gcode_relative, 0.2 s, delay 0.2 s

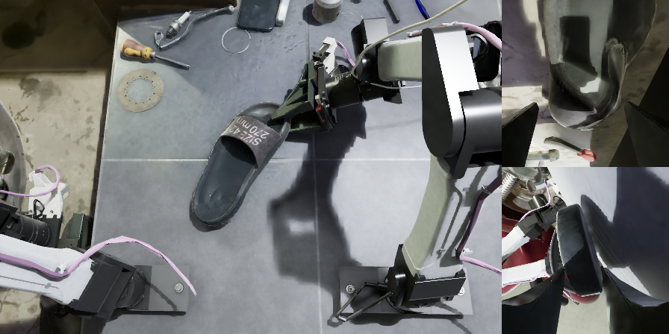R 295 -35 44, -6 91 -40, -32 -40 -86, 37. L 49 415 -93, -2 -1 -100, -1 -100 1, 87. Camera 1 -3 714, 29 4 -96, 1 -100 -4

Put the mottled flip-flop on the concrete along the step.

T1 G91 G1 X-0.7 Y-19.6 Z26.1 A0.0 B-0.5 C-1.6 S82.1
T2 G91 G1 X-2.3 Y1.9 Z23.7 A3.0 B0.6 C-5.0 S87.0
